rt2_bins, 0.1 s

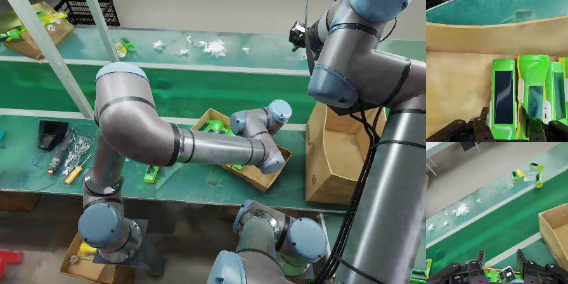R 397 -249 553, 65 1 -76, -38 -87 -33, 49. L 386 -166 70, 11 18 -98, 50 84 21, 47. Camera -176 -35 936, 57 3 -82, 7 -100 1

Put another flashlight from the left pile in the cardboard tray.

0 128 128 128 128 128 128 112 128 127 133 128 128 128 119
